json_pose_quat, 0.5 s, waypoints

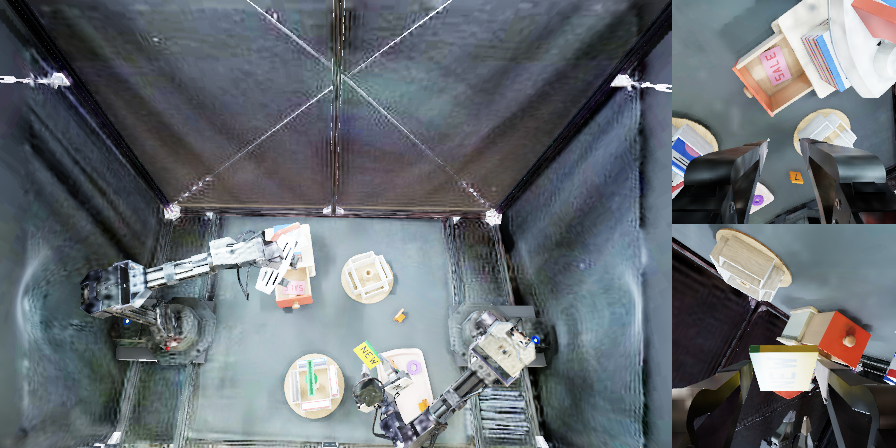R -103 -112 166, 88 29 -39, -45 76 -46, 45. L 113 116 257, 10 -22 -97, 90 -39 18, 26. Camera -224 9 1256, 44 -1 -90, 1 -100 2
{"right": {"position": [-0.103, -0.112, 0.166], "rotation": [0.549, -0.340, 0.761, -0.058], "gripper": 0.045}, "left": {"position": [0.113, 0.116, 0.257], "rotation": [0.119, 0.833, 0.540, -0.016], "gripper": 0.026}}

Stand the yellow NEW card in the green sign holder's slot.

{"right": {"position": [-0.013, -0.045, 0.205], "rotation": [0.662, -0.416, 0.613, -0.115], "gripper": 0.000}, "left": {"position": [0.088, 0.069, 0.316], "rotation": [0.061, 0.747, 0.644, -0.153], "gripper": 0.028}}
